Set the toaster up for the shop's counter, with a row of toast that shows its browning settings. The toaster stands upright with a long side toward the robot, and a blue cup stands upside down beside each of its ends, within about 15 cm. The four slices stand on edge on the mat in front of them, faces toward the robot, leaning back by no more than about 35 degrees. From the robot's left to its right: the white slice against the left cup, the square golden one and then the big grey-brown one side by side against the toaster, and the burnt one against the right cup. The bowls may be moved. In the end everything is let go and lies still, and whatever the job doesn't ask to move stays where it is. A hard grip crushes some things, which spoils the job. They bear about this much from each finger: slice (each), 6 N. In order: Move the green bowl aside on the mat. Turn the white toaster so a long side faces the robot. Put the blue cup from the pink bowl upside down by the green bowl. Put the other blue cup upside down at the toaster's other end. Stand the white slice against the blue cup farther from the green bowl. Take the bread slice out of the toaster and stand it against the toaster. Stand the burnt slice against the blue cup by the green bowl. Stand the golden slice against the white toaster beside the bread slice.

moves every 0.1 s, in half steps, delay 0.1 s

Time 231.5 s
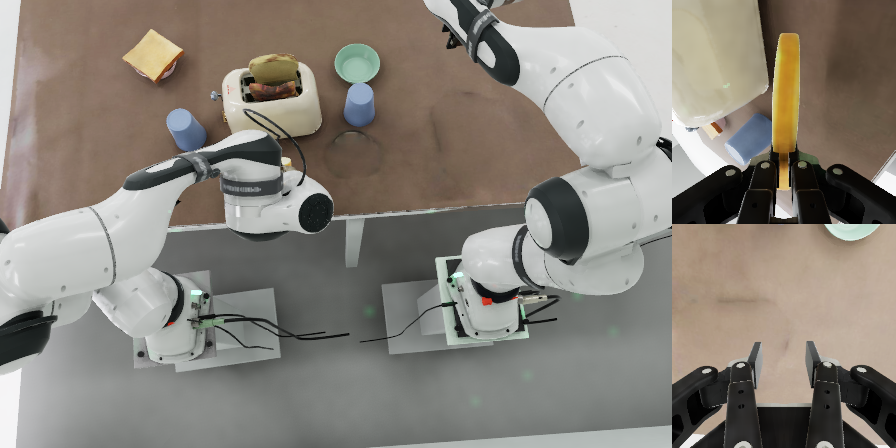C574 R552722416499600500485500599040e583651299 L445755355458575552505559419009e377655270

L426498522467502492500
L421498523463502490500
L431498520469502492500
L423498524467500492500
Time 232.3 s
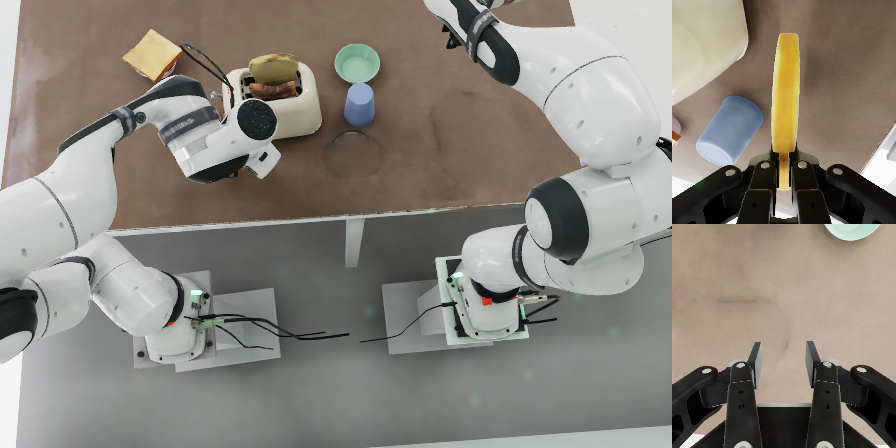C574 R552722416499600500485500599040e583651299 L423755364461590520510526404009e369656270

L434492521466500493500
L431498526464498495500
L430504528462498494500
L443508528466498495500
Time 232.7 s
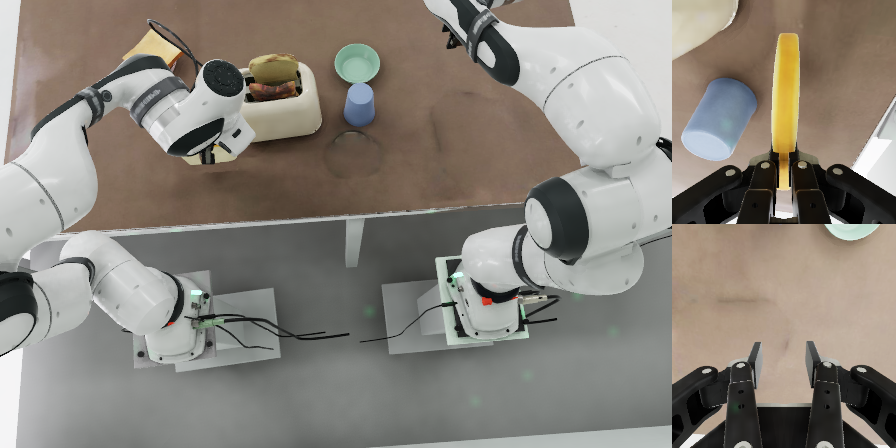C574 R552722416499600500486500599040e583651299 L411755367463593504512509401009e368656272

L442520532463498497500
L446526531461498496500
L449528528463498497500
L462534528470498497500
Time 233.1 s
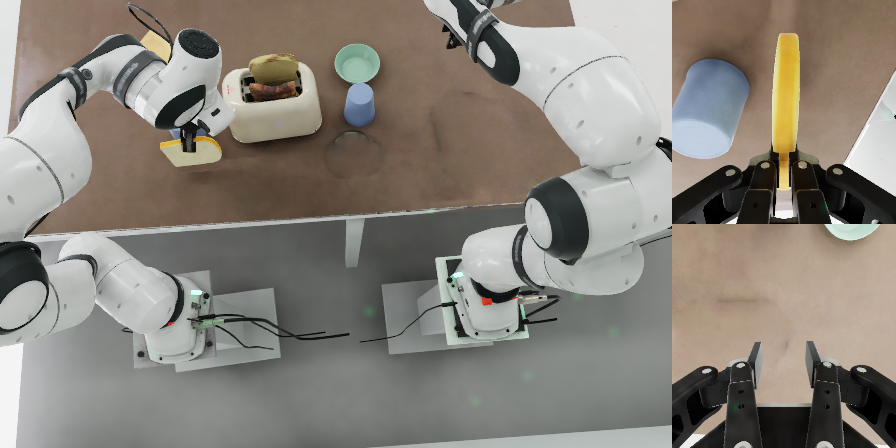C574 R552722416499600500486500599040e583651299 L402757370465593488514492401009e371654278

L476534524476500497500
L486532519482500496500
L491528514486502498500
L494520513489502496500
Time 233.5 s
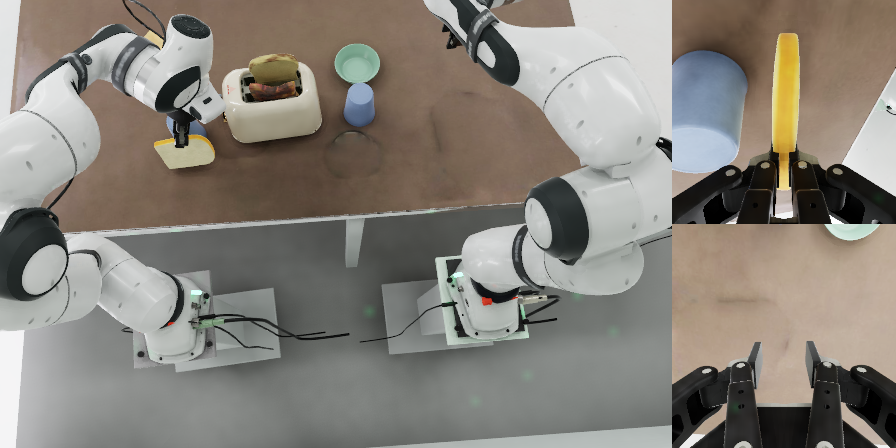C574 R552722416499600500486500599040e583651299 L397762373466591477515481403009e376653286

L498518512493502496500
L500516513496500494500
L501518511
L503518511
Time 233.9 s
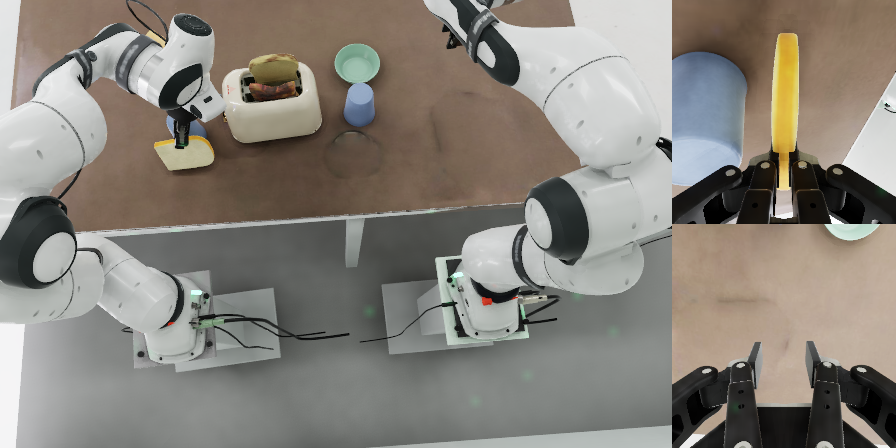C574 R552722416499600500486500599040e583651299 L396764373466590474515478404009e378653290

L502518513
L505518512
L503514511
L503512509500502494500
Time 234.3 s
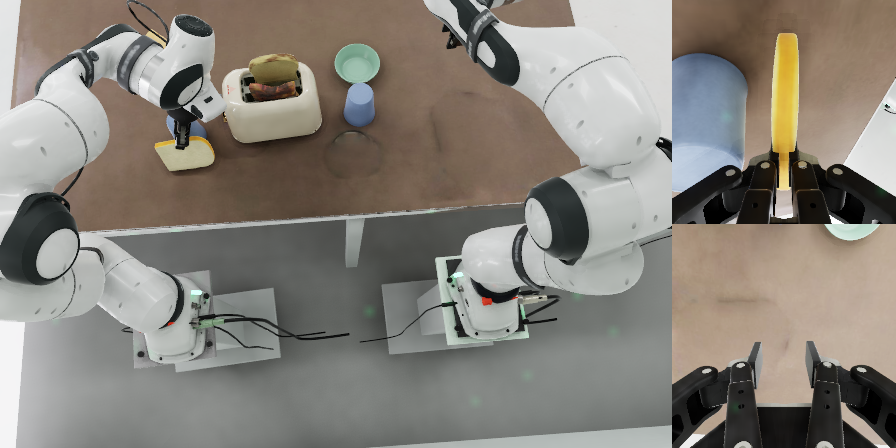C574 R552722416499600500486500599040e583651299 L396766373466590473516477404009e378653291

L503510509500502494500
L503508509500502494500
L503508509500502494500
L501508509
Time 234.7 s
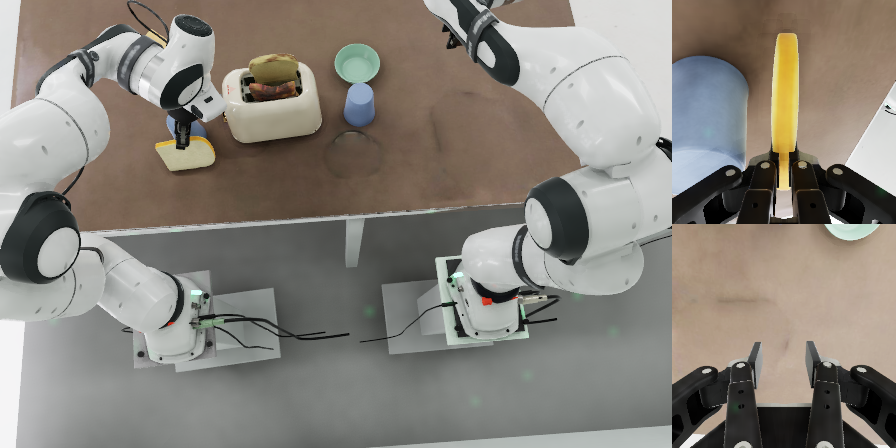C574 R552722416499600500486500599040e583651299 L396766374466590473515477404009e379653291

L503506505
L503504503
L504502501
hold
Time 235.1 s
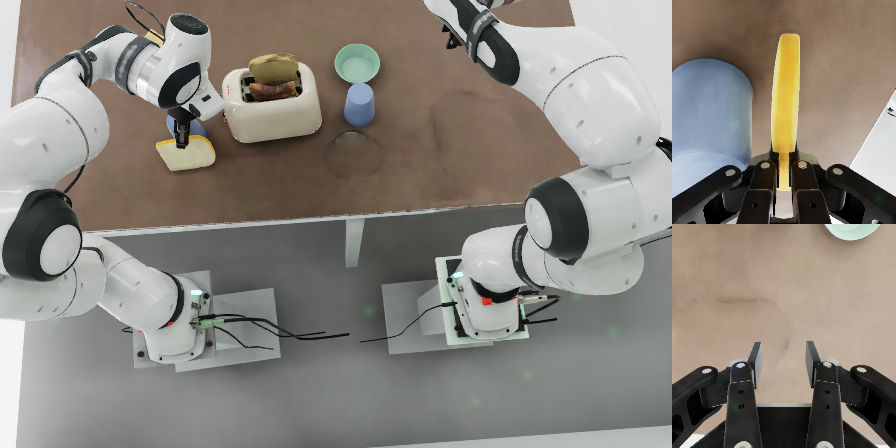C574 R552722416499600500486500599040e583651299 L396767375468591473514477404009e379653291

hold
hold
hold
hold
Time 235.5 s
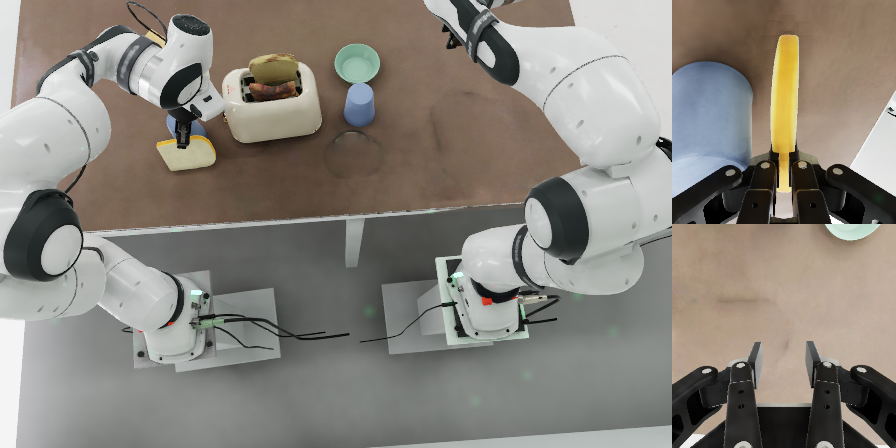C574 R552722416499600500486500599040e583651299 L396767375468591473514477404009e379653292

hold
R469496498 L500498500500500500511
R440494498 L500498500500500500511
R434492498 L500498500500500500511
R418490499 L500494500
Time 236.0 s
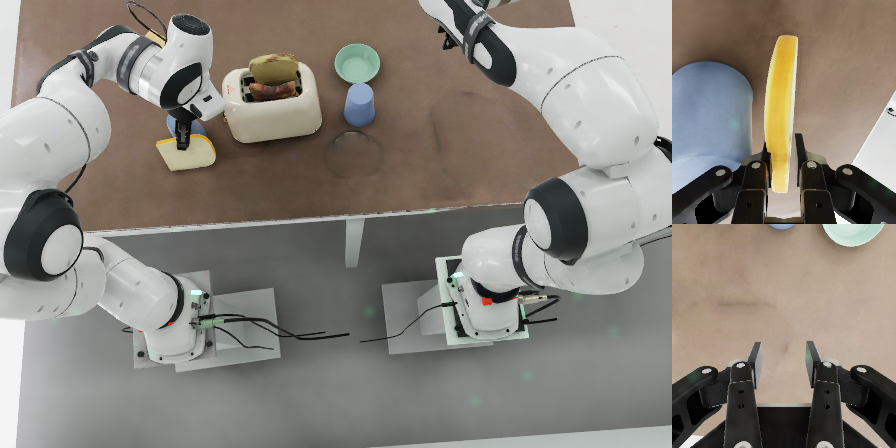C574 R548722415500600500484500599040e582651299 L396767375468591473514477404020e379653292

R410488499 L499492502
R400488497 L499488502
R421490498 L498488499
R419490497 L497482501
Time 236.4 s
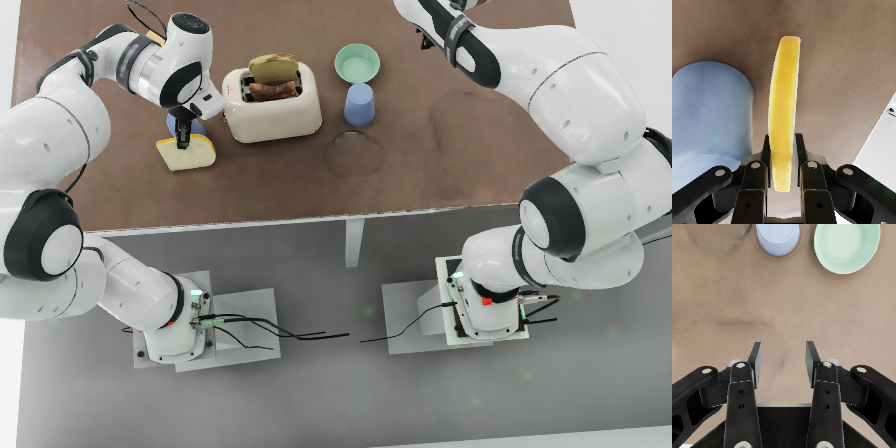C574 R536721415499600501484499599040e580651302 L396767375468591474514477404020e379653292

R419490497 L496478501
R407488495 L495472503
R424490495 L494474498
R422490494 L495476496
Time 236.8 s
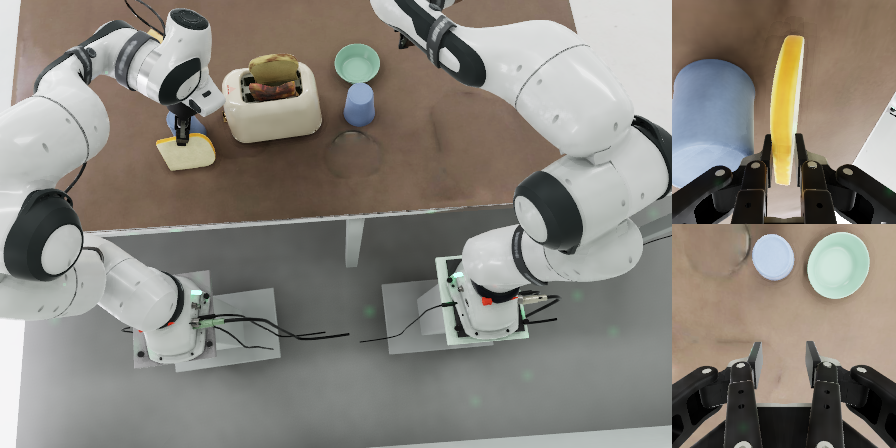C574 R524720415499600502484498599040e579651305 L397765377468591475514478403020e379653292

R420490495 L495480496
R411488495 L495480496
R428488496 L496482494
R425490497 L496486492
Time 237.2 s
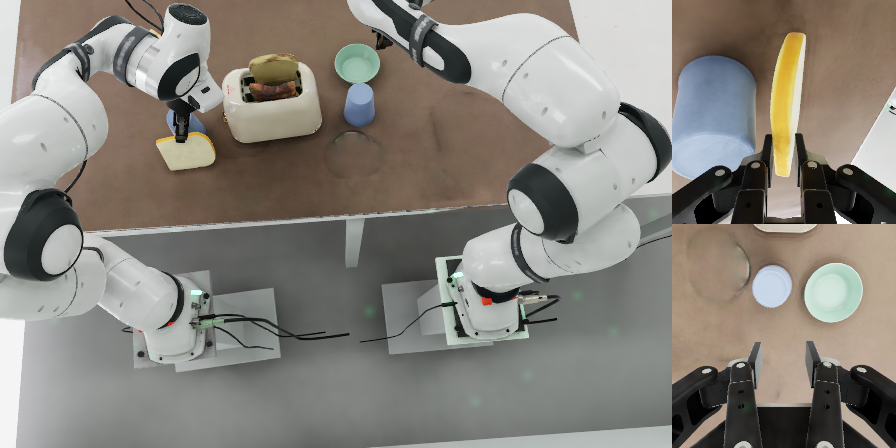C574 R512720414497600501484499599040e576652310 L396763378468591475514478403020e379653292

R425490499499504496500 L497488491
R415490498500504494500 L495490490
R435492500500504494500 L495492490
R430494501501504492500 L495480490
